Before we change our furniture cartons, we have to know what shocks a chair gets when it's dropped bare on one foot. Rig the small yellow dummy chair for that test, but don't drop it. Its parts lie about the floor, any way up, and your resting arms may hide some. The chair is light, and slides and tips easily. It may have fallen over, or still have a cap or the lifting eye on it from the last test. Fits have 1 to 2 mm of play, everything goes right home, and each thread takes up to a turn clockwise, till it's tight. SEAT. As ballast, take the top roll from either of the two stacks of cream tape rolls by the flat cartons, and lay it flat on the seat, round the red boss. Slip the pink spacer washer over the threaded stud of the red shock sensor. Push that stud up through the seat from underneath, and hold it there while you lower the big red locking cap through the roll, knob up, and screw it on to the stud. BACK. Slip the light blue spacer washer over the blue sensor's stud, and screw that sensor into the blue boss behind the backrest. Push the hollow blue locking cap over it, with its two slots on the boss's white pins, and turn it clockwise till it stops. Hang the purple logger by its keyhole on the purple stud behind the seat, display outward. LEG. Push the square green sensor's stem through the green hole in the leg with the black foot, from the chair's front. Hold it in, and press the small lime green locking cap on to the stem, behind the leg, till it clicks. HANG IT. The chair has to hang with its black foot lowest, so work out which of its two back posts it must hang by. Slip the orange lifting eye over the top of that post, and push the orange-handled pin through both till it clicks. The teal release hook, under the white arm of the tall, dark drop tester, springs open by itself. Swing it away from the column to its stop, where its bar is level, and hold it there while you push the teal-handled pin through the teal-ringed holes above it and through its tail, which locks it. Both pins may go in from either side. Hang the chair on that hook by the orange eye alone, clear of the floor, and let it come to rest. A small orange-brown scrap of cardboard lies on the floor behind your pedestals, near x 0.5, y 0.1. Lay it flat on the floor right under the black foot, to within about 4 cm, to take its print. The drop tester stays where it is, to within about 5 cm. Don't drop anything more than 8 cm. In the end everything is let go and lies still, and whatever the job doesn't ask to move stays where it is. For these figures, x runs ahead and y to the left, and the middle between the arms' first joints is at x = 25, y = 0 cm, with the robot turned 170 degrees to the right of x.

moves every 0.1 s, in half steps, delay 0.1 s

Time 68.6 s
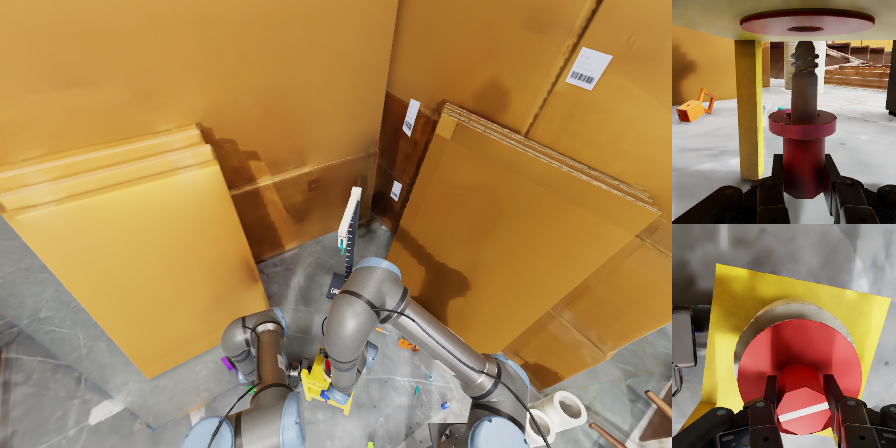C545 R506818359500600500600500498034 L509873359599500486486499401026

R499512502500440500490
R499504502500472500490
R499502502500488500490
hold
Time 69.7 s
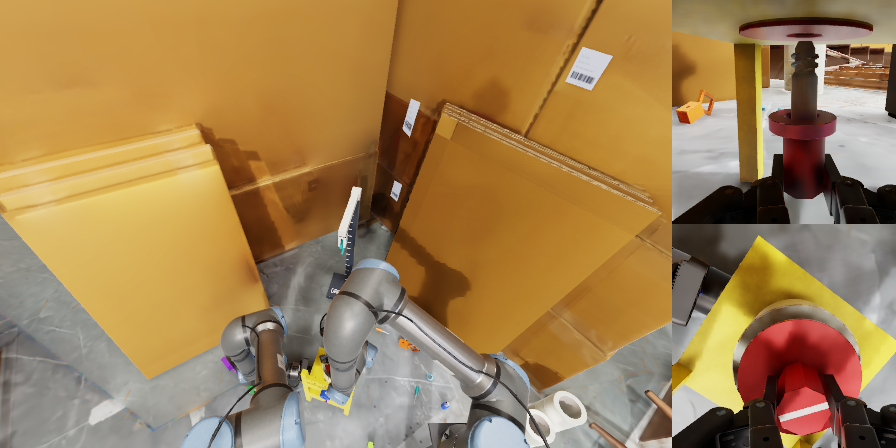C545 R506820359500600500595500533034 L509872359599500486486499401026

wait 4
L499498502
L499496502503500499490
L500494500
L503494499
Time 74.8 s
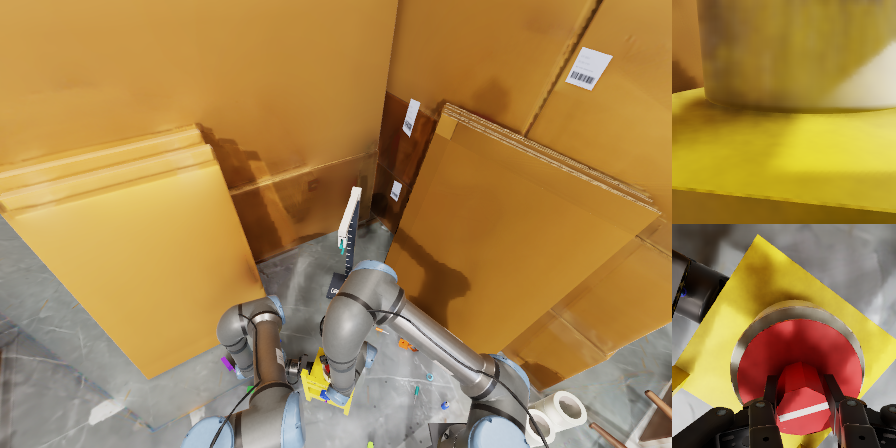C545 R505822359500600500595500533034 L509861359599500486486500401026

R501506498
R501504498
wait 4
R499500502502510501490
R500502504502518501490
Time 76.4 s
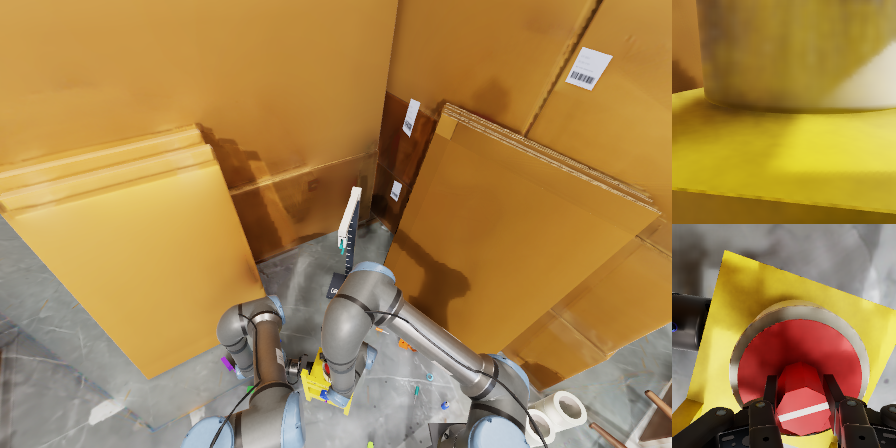C545 R505824359500600500600500502034 L509861359599500486486500401027

R499502502500524500490
R501500503500524500490
R504502502500516500490
R506502502500516500490
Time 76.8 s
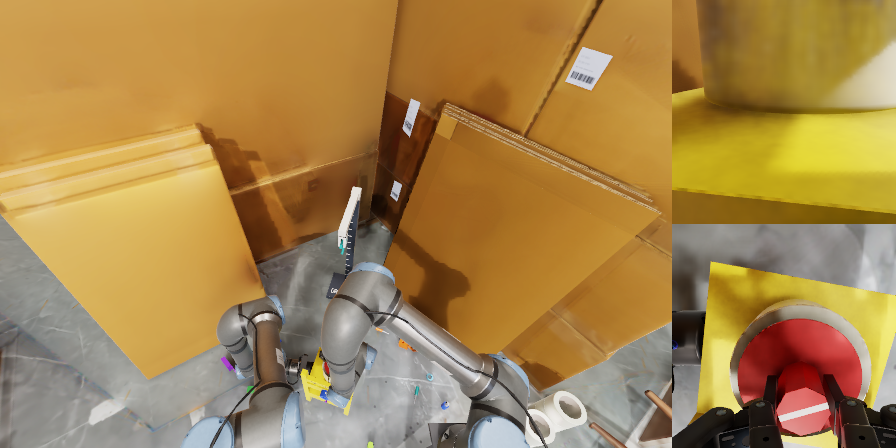C545 R505824359500600500599500487034 L509861359599500486486500401026

R506504501500516500490
R506502501500516500490
R504502500500518500490
R504500500498520499490
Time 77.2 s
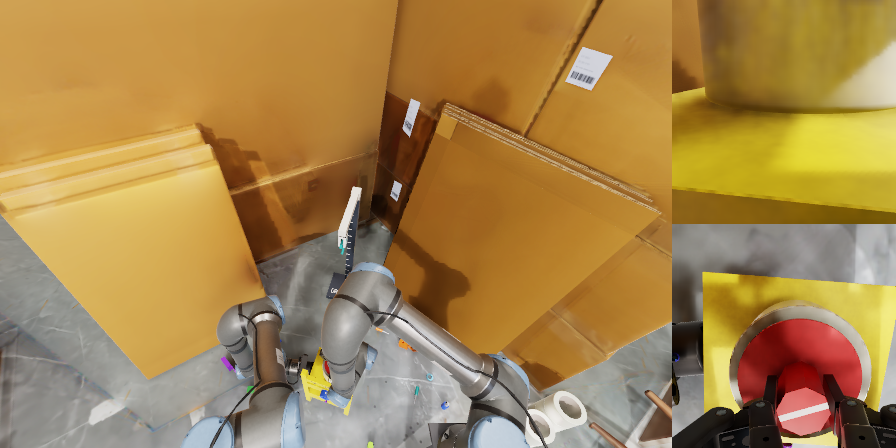C545 R505825359499600501597501477034 L509861359599500486486500401027

R503500499498524499490
R502500501498522499490
R500500500500518500490
R499498502500516500490
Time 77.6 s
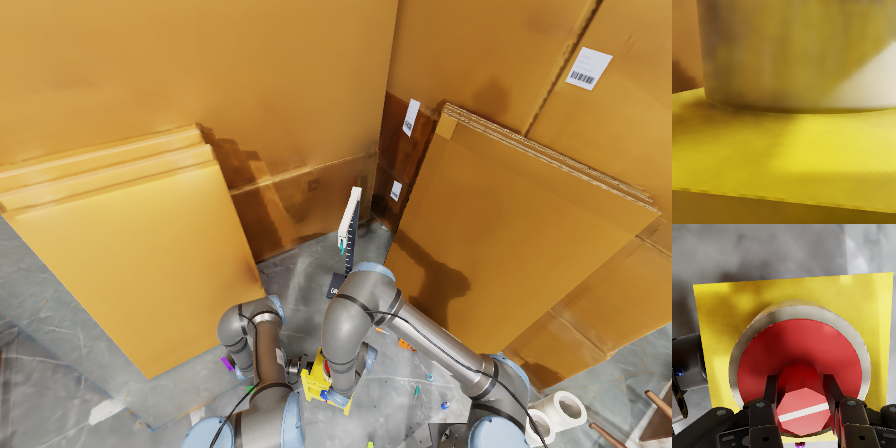C545 R505825359499600500593500464034 L509861359599500486486500401026

R498498504500518500490
R498498504500516500490
R498498504500518500490
R500498504500520500490
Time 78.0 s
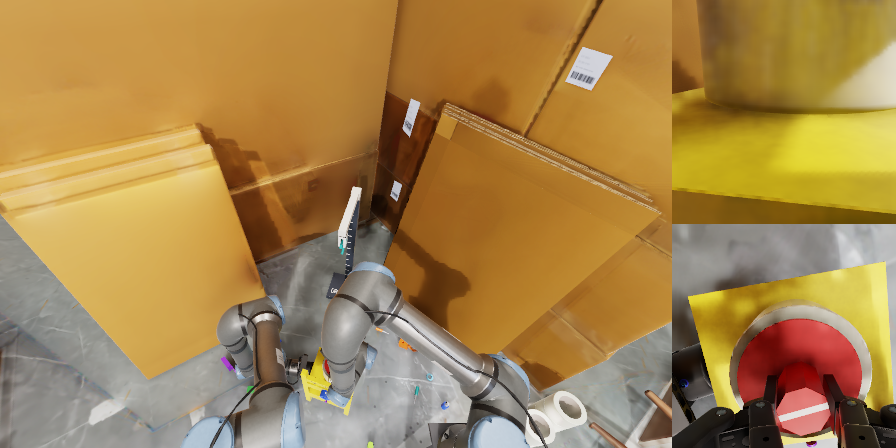C545 R505825359500600500589500455034 L509861359599500486486500401027

R501498503500524500490
R502496501500522500490
R501496498500516500490
R500496500500508500490
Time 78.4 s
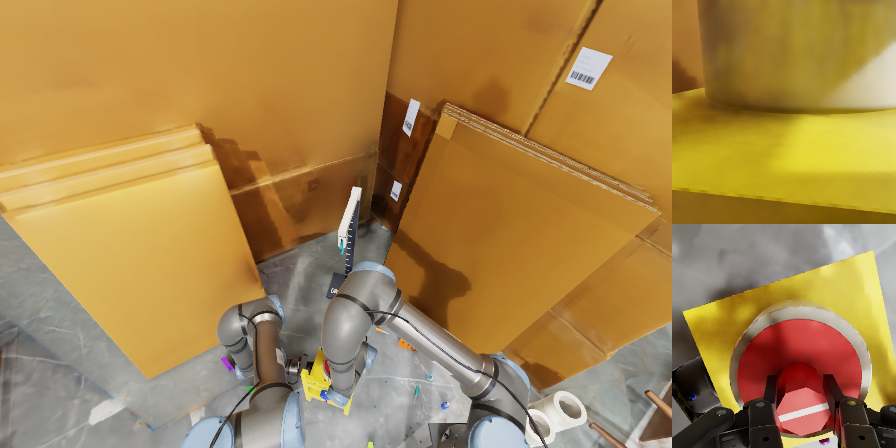C545 R506825359500600500582500443034 L509861359599500486486500401027

R500500500
hold
R500502500
R500500500
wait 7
R500500500500546500490
R500500500500592500490
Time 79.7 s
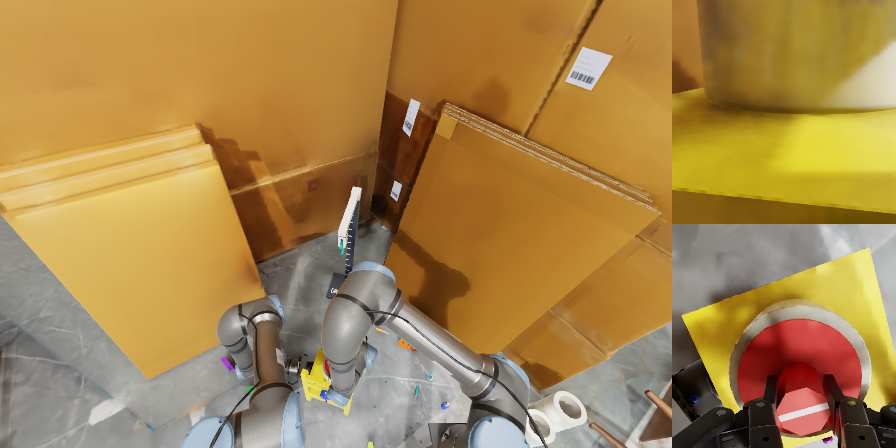C545 R506825359500600500579500439034 L509861359599500486486500401027

R500502500500624500490
R500504500500622500490
R498504499500622500490
R498504499500624500490
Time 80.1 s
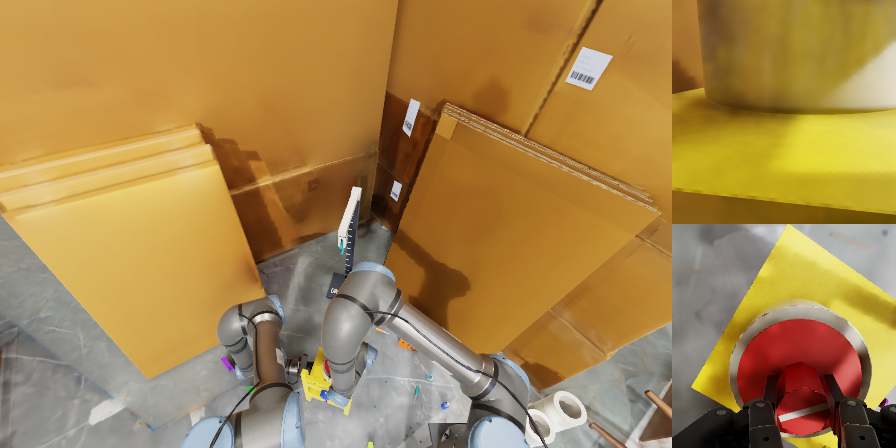C545 R506825359500600500518500402033 L509861359599500486486500401026

R500506500499624502490
R500506500499624502490
R500506500499608502490
R501504498498594499490
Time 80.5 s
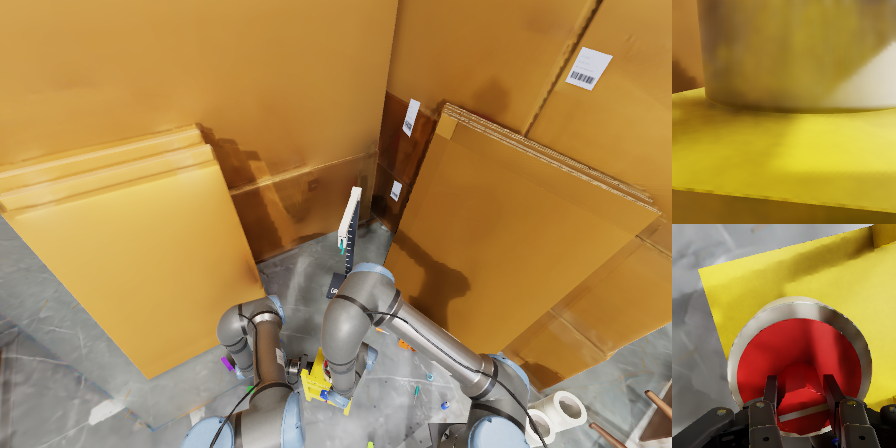C545 R506825359499600500435500424034 L509861359599500486486500401026

R501504498498582499490
R503502499498584499490
R499504502500614500490
R497506503500640500490
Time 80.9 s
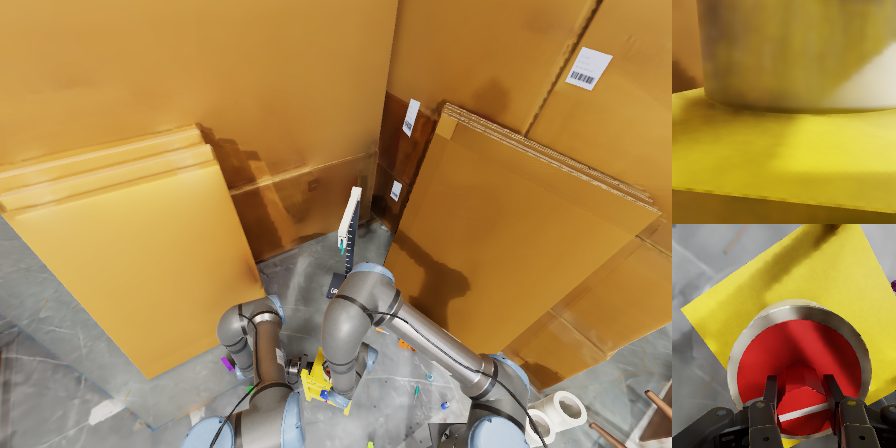C545 R506825359500600500417499444034 L509861359599500486486500401027

R497506501500614500490
R500506500500594500490
R500500500500500500490
R500500500
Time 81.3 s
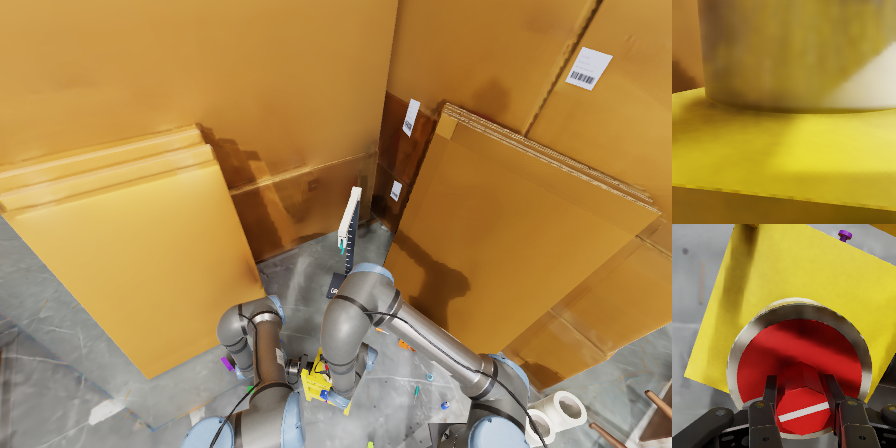C545 R506826359500600500400500503034 L509861359599500486486500401027

R503498497500470500490
hold
hold
hold
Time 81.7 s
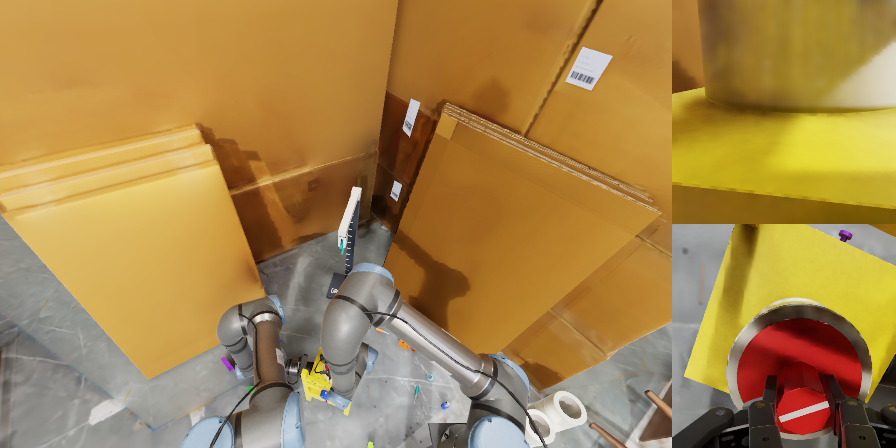C545 R507826359500600500401500490034 L509861359599500486486500401026

hold
R500498500500526500490
R500500500500550500490
R500502500500568500490
R500502500500568500490
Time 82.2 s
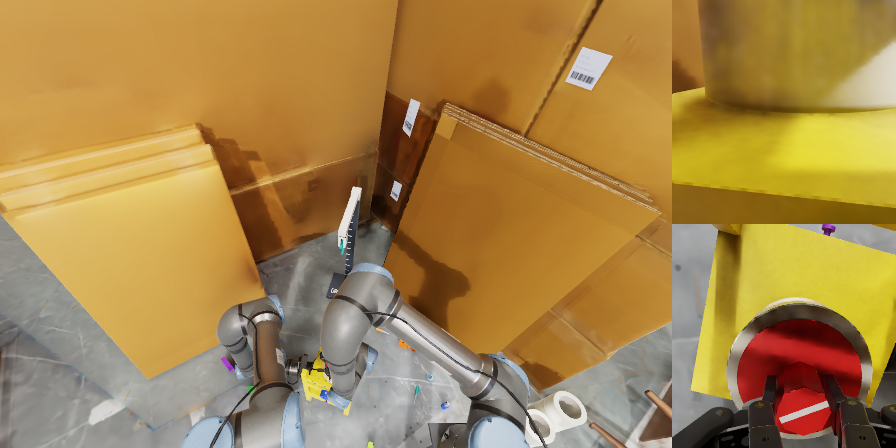C545 R506826358500600500400500510034 L509861359599500486486500401026

R500504500500568500490
R502506501500568500490
R502506501500568500490
R503504499500568500490
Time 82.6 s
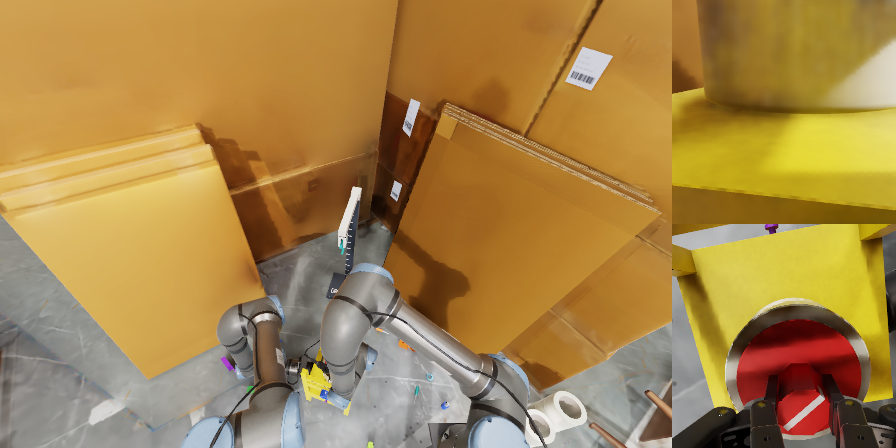C545 R506826359500600500414500551032 L509861359599500486486500401026

R503502499498542499490
R501504498498518499468
R503504499498500499467
R503502499500500500467
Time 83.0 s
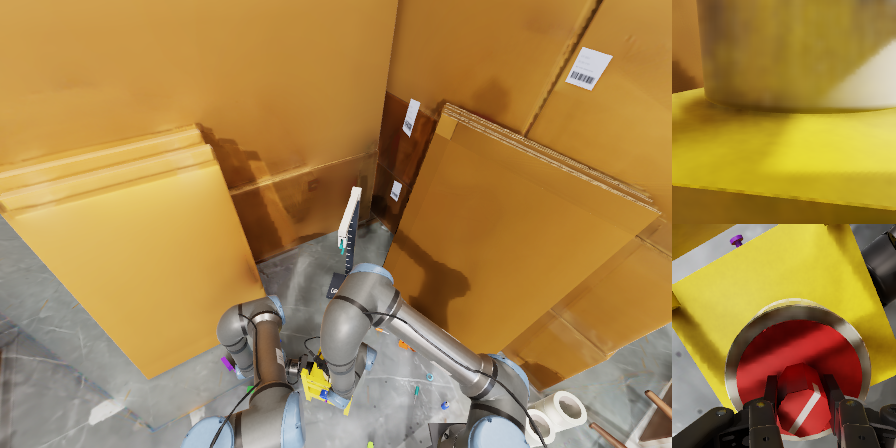C545 R506826358500600500429500570033 L509861359599500486486500401027

R500500500
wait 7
R500500500500500500518 L500500500502500501518
R500500500500500500518 L500500500502500501518
R500500500500500500518 L500500500500500500518
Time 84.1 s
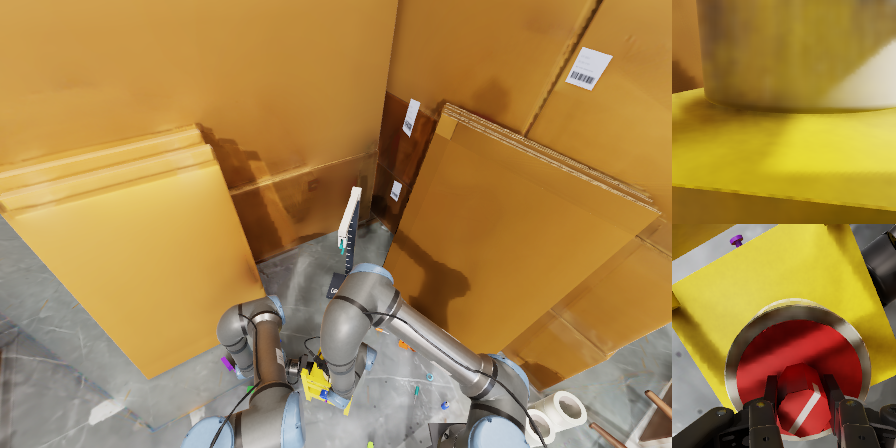C545 R506826358500600500429500570035 L509861359599500486486500401029

R500500500500500500514 L500498500498500499513
hold
hold
hold
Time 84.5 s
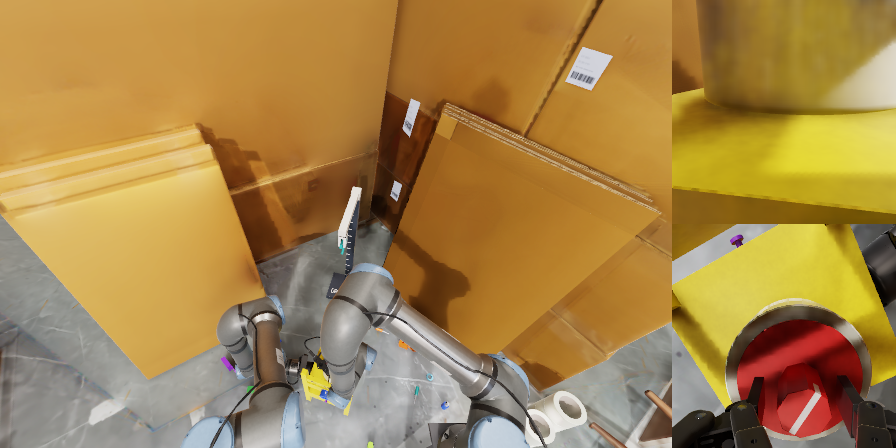C545 R506826358500600500429500570051 L509861359599500486486500401044

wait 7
R500478500 L477500503
R500458500 L456502505
R497428501 L428502510
R497416503500498500500 L418504513
R472400514496480505500 L412504512
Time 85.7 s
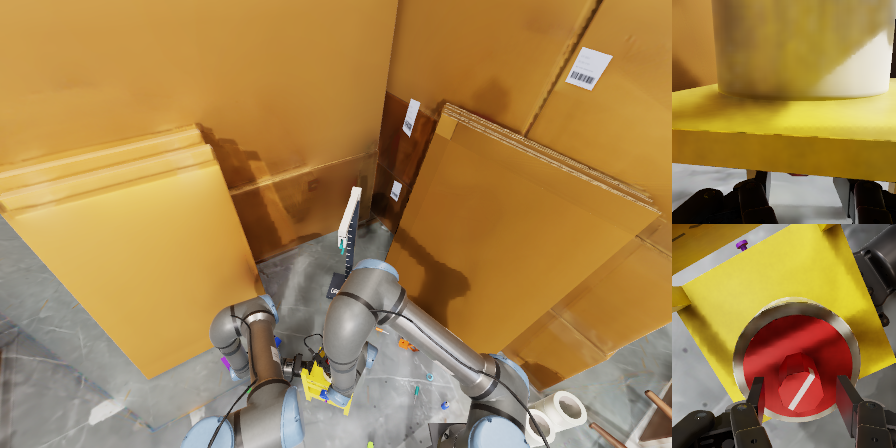C545 R506817358500600500429500570051 L500861360599500486486500401044

R450394526493464510500 L412504512
R426388540489448515500 L412504512
R420386544489444515500 L412504512
R415384546487440514500 L419506506514506504500
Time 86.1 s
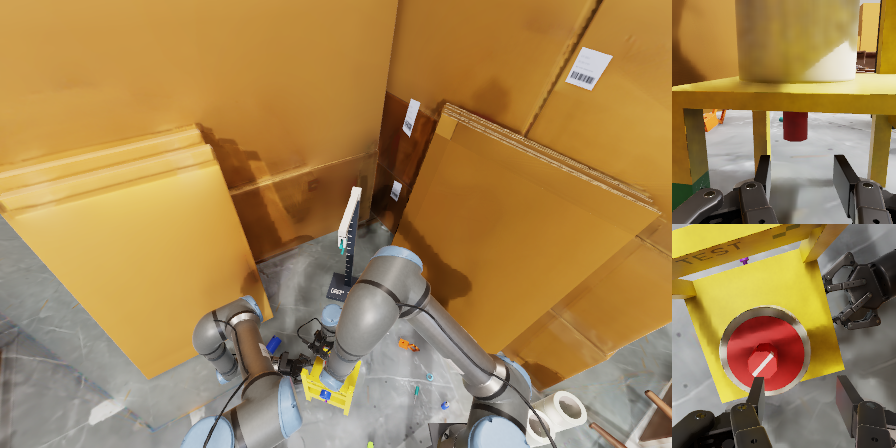C545 R497798363495600494414498551051 L484861362599500486486500401044

R416384544489440515500 L425506503525514507500
R416386542488442517500 L434506496553528510500
R418386543488442517500 L440506492569538512500
R437410534491454511500 L446508488581546513500
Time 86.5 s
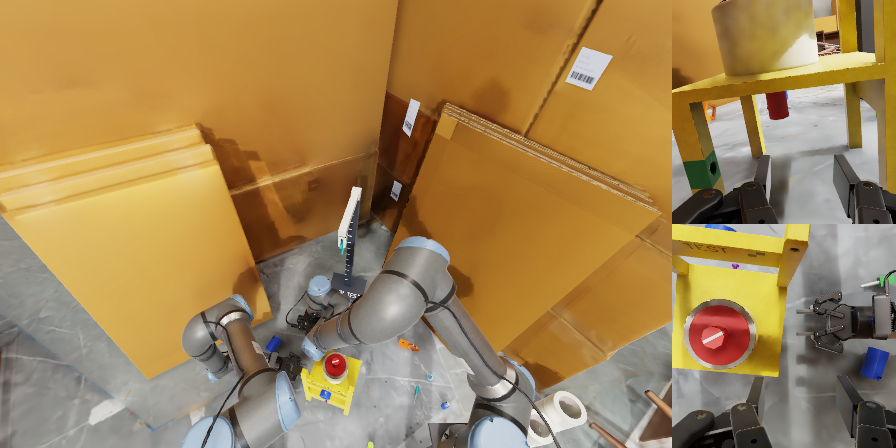C545 R481777371489598484401492515051 L470863362597508476475520405044

R454434526494466508500 L449508487581548515500
R480472511497486503500 L446508488579550514500
R491486507 L446506488575552513500
L446508488571556511500
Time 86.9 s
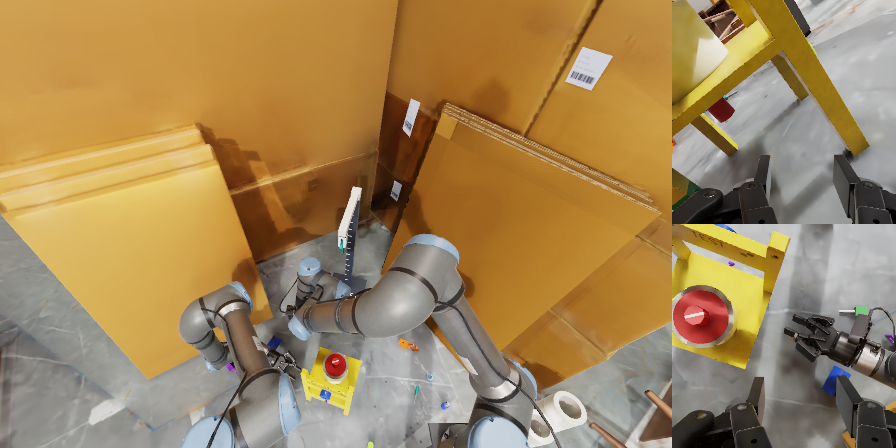C545 R473766375489597478401487496051 L461864359584534458446558439044

L446508488569558512500
L446508488568560514500
L445506487565562515500
L445506487560564517500
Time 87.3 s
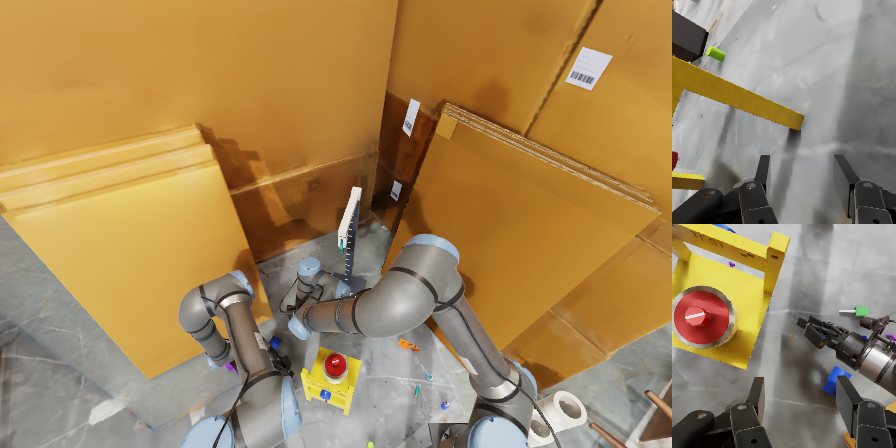C545 R473766375489597477401488497051 L451866356562561451427568493044

L444506489555566519500
L444506489552568520500
L443506491550570521500
L442506488544572525500
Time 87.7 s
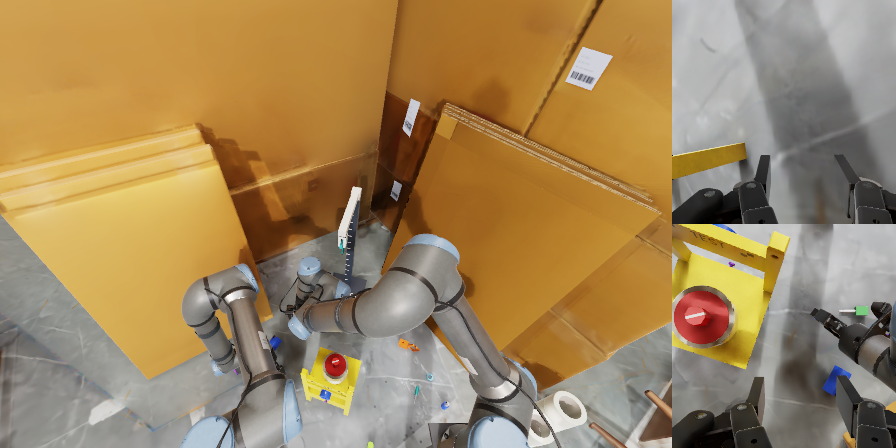C545 R473766375489597477401488497051 L440868353533584457429552547044

L441506490540572528500
L444508484534572532500
L444508484531570533500
L442508484527570538492
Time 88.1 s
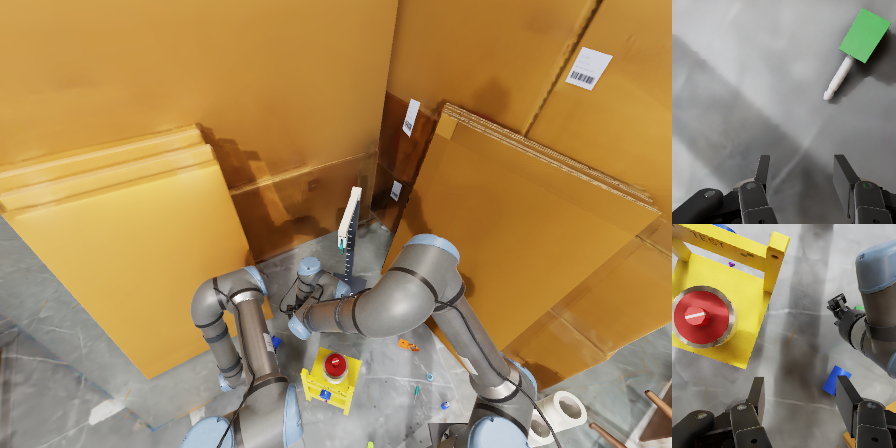C545 R473766375489597477401488497051 L428870352494597475458520588044

L440506483526570542492
L452506484519558537490
L462504488516546529500
L479504498507524514500
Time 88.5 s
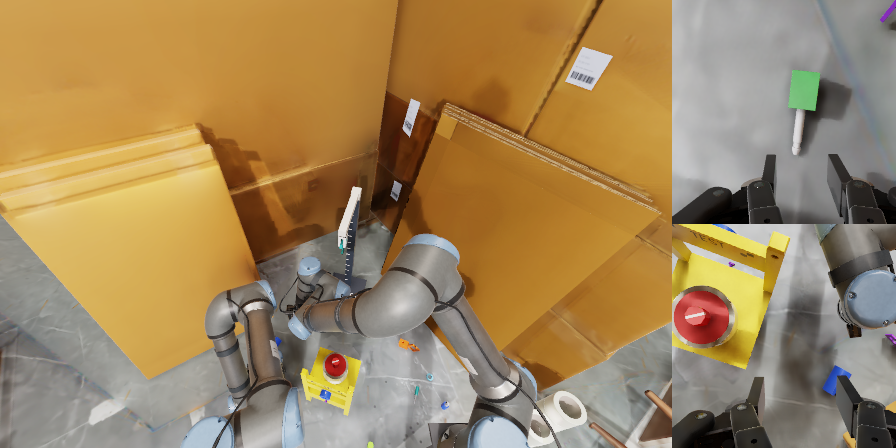C545 R473766375489597477401488497051 L419870349468595494489502599036

L492502499504510506500
hold
L498498504
hold
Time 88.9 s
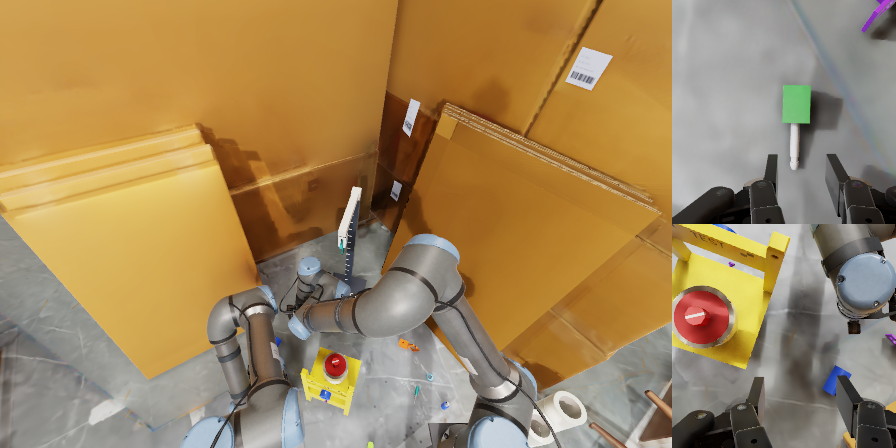C545 R473766375489597477401488497051 L417871349464593499496499600034

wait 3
L494518498500502500500
L486536496500504500500
L479552498
L479554498500504500500
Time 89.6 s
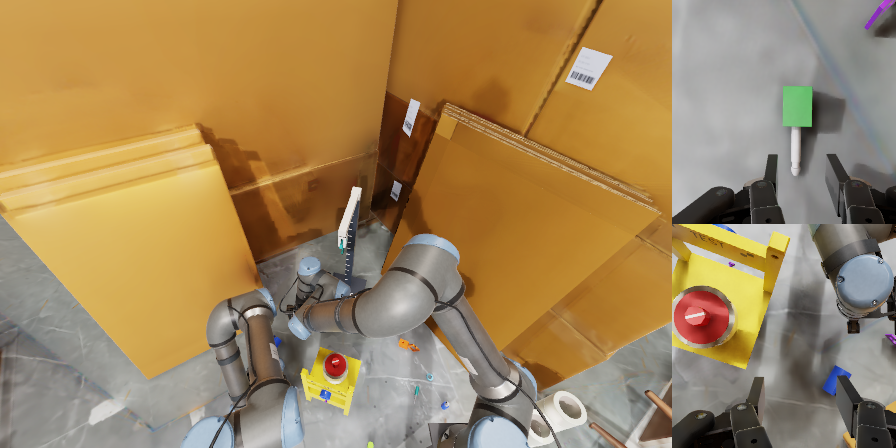C545 R473766375489597477401488497051 L415875349464593500498499600034

L481550498
L484544497
L485536500
L487534499
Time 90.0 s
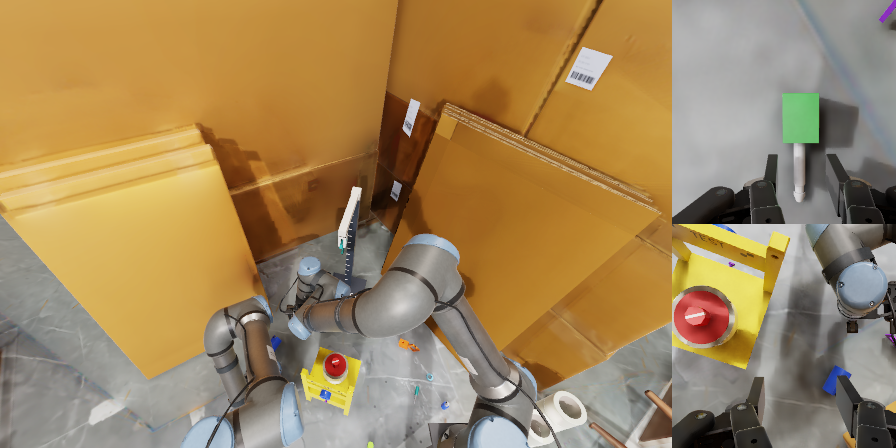C545 R473766375489597477401488497051 L412883348464593501499499600034

L494520499
L498508499
hold
hold
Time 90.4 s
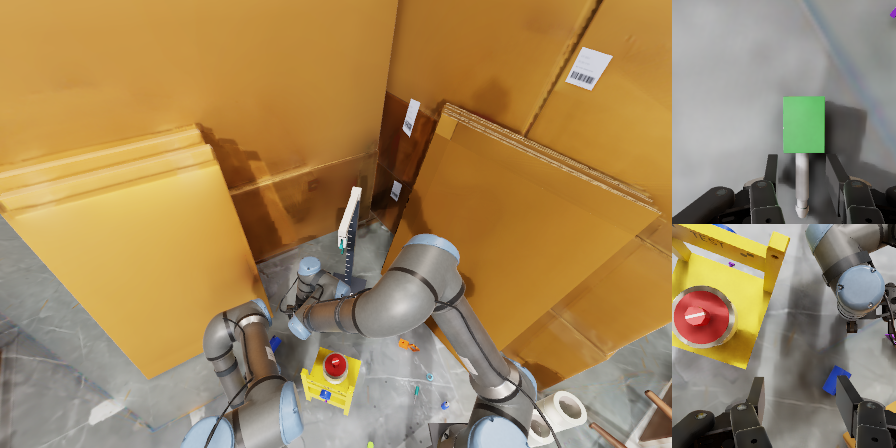C545 R473766375489597477401488497051 L411887348464593501499499600034

L500500500498500499465
L500500500498500499465
L499498502500500500466
L499498502500500500481
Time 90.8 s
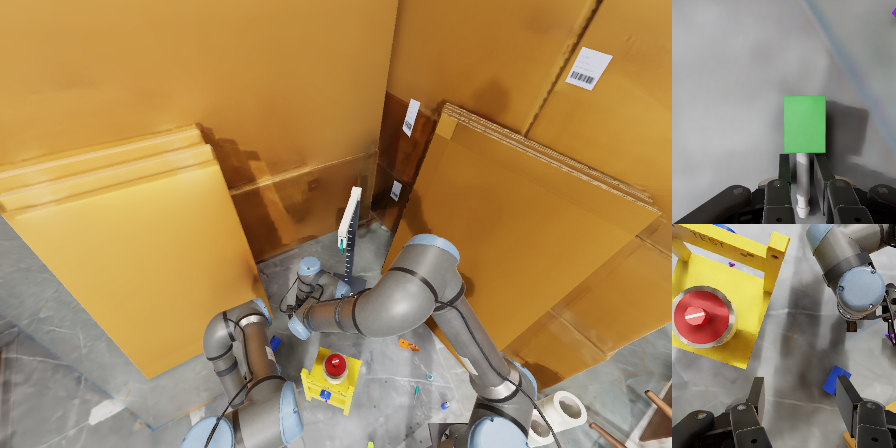C545 R473766375489597477401488497051 L411887348464593500499500600009

L499498502500500500491
L500500500500500500491
L500500500500500500491
hold
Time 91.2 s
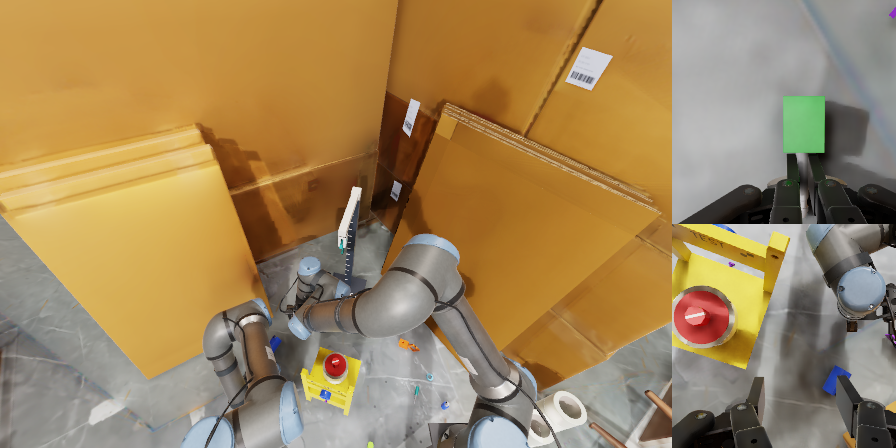C545 R473766375489597477401488497051 L411887349464593500499499600009

hold
hold
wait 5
R505514509501502509500 L500476500
R512528518500504515500 L500452500
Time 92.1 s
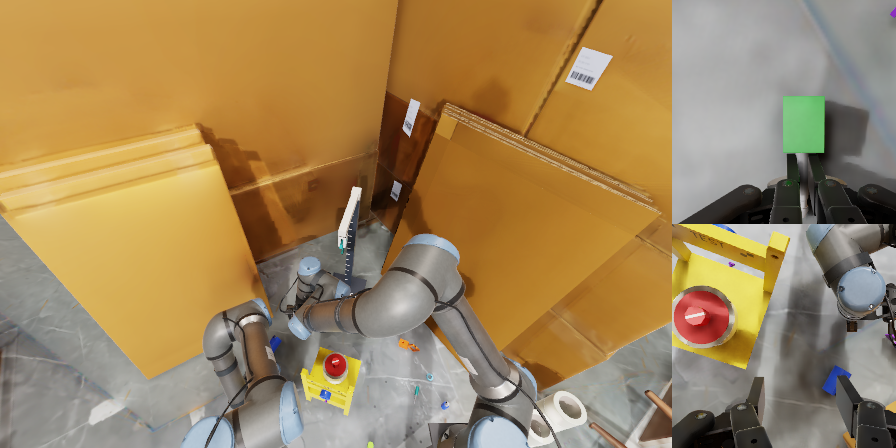C545 R473766376488597478401487497051 L411886348464593500499500600009

R528562536499508532500 L512420507499512493491
R536584548499512543500 L522408516497522486491
R545600558499514552500 L546402529491548470491
R543600558499514552500 L565406537488566458491
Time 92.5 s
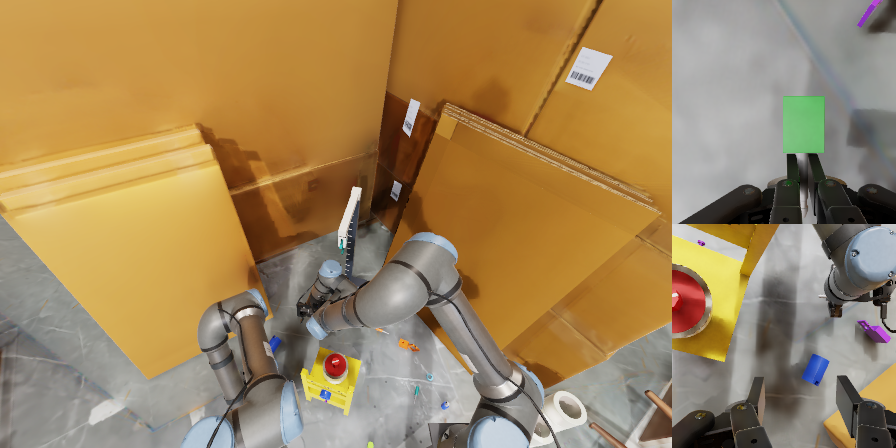C545 R478777383466592479406465503051 L414873350470595502509501600009

R536578544498512540500 L580408543487580449491
R524556530497508527500 L580408543490578448491
R510526513499504513500 L581406544498578449491
R505514504 L581404544502576449491
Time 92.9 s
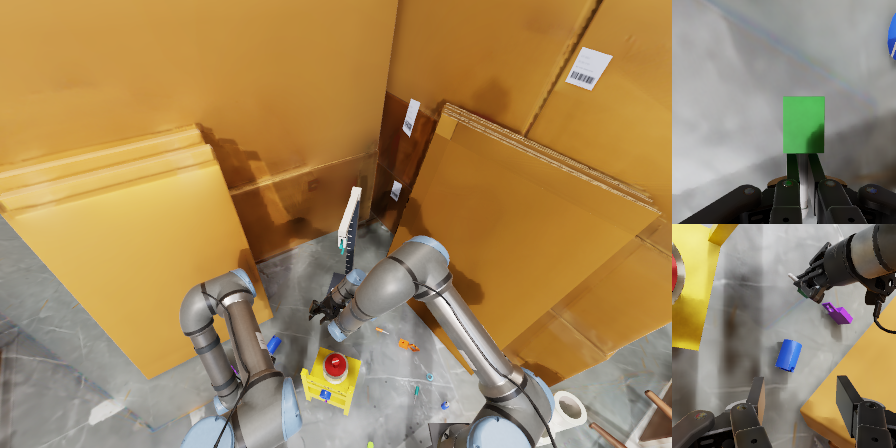C545 R483789391444580482417444509051 L428856357503600501555498584009

R502504496 L583402544514574447491
R502506496 L584400547519572445491
R502504496 L587398546528568445491
R501504498 L588396549533566444491
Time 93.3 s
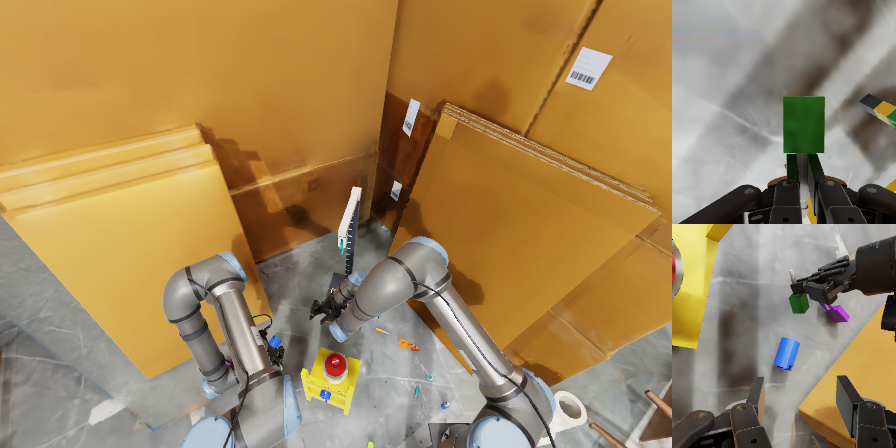C545 R483790391442580482418443510051 L444838365537593500582468548009

L591392548543560446491
L592390550549554447491
L592390550555546448491
L593390551560542447491
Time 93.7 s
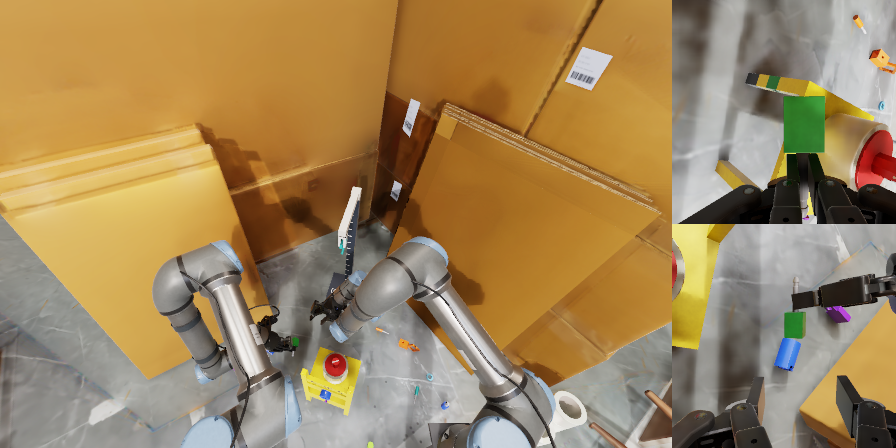C545 R483790391443580482418443510051 L464816375570571504571430498009

L573412542551532457491
L553434534538524468491
L523468517517512486491
L509486510507504494491
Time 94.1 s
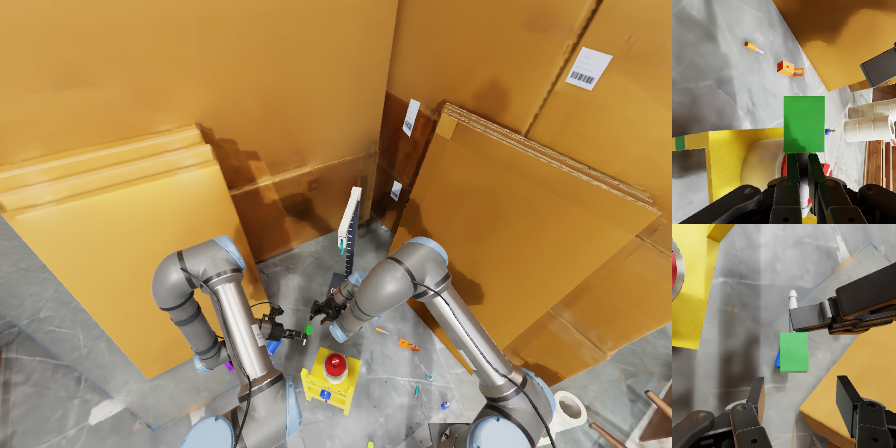C545 R483790391442580482418443510051 L475803381585553507552420469009

hold
hold
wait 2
R493512497498498499500
R483526495494496499500
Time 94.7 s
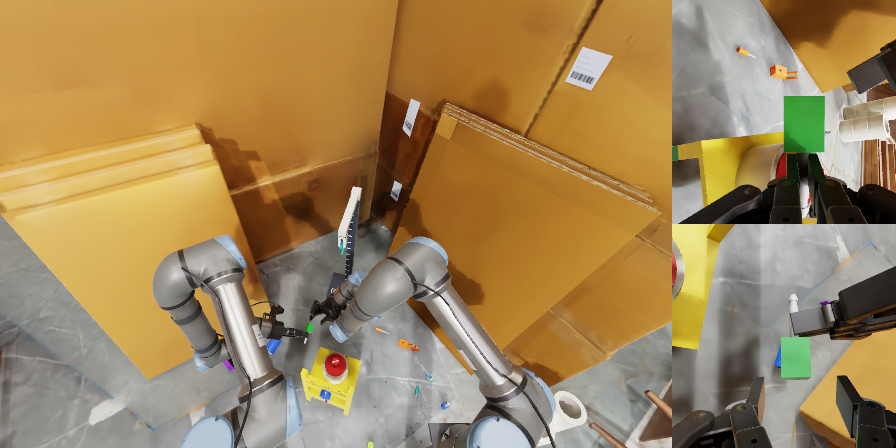C545 R483791391443580482418443509051 L475802381585552507551420468009

R473540491494494499500
R472544490494496499500
R474540489
R476536490
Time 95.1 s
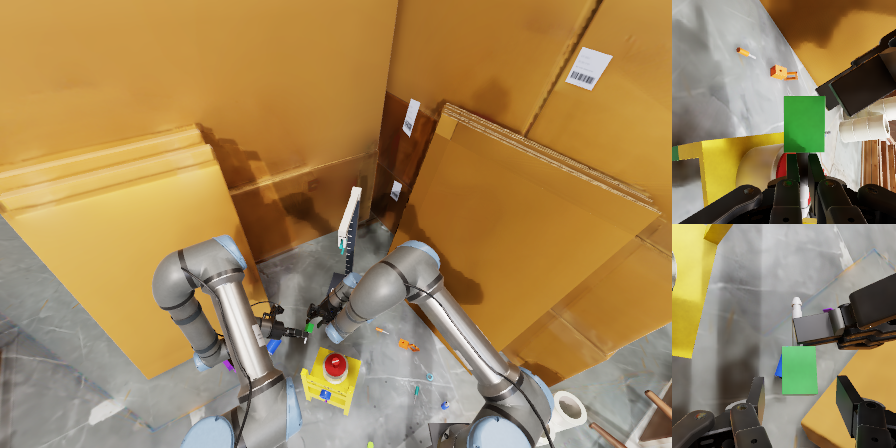C545 R479797390443579478418444509051 L475802381585552507551420468009

R481528489
R482526492
R489516495
R494508498
